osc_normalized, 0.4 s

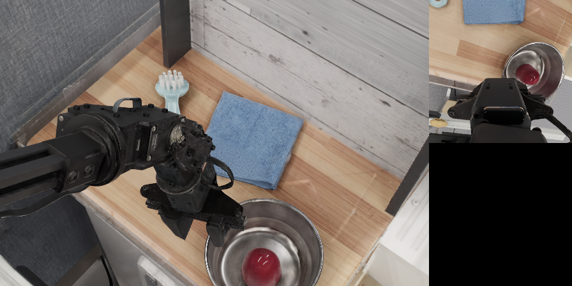R 222 -19 65, 6 -17 -98, 35 -92 18, 32. Camera 54 -179 591, 40 34 -85, 65 -76 0

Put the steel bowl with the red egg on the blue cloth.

[0.012, -0.011, -0.067, 0.000, -0.005, 0.001, -0.13]
